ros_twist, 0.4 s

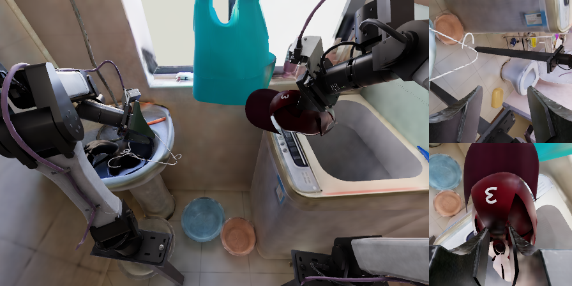R 325 -162 758, 56 53 -64, 83 -43 37, 24. L 279 288 627, 30 -77 -57, -24 -63 74, 57. Camera -107 5 1034, 68 11 -73, 13 -99 -3

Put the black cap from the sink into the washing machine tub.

right_twist: {linear: {x: 0.029, y: -0.116, z: 0.021}, angular: {x: -0.26, y: 0.15, z: -0.36}}
right_gripper: {position: 0.000}
left_twist: {linear: {x: 0.008, y: 0.053, z: -0.007}, angular: {x: 0.11, y: 0.08, z: 0.15}}
left_gripper: {position: 0.057}
